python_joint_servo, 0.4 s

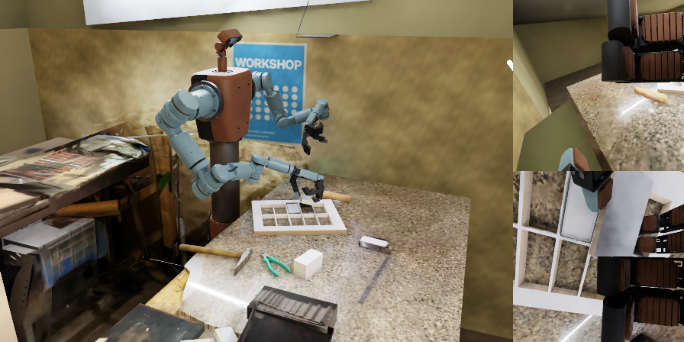R joints 133 -84 -1 80 -28 -47 -110, 416 -69 72, -16 -28 -95, -97 -14 20, 47, tips -72 -71 110, -84 -132 118, -58 -138 114, -14 -82 62, 5 -92 53. L joints -93 -51 -125 80 -103 -132 -16, 355 425 181, 93 1 -37, 0 -100 -3, 147, tips -81 47 121, -118 210 87, -92 222 82, -12 82 61, 8 92 53. Torso joints 380. Base. Camera 892 -1796 843, -35 87 -34, 93 38 0
right.servo_j([2.327, -1.465, -0.023, 1.393, -0.487, -0.817, -1.922])
right.gripper.move(0.047)
right.move_thumb(-0.072, -0.071, 0.110)
right.move_index(-0.084, -0.132, 0.118)
right.move_middle(-0.058, -0.138, 0.114)
right.move_ring(-0.014, -0.082, 0.062)
right.move_little(0.005, -0.092, 0.053)
left.servo_j([-1.631, -0.887, -2.186, 1.394, -1.801, -2.301, -0.286])
left.gripper.move(0.147)
left.move_thumb(-0.081, 0.047, 0.121)
left.move_index(-0.118, 0.210, 0.087)
left.move_middle(-0.092, 0.222, 0.082)
left.move_ring(-0.012, 0.082, 0.061)
left.move_little(0.008, 0.092, 0.053)
torso.move(0.380)
base.move(0.000, 0.000, 0.000)

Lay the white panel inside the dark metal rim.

right.servo_j([2.321, -1.465, -0.023, 1.373, -0.514, -0.795, -1.903])
right.gripper.move(0.043)
base.move(0.000, 0.000, -0.001)
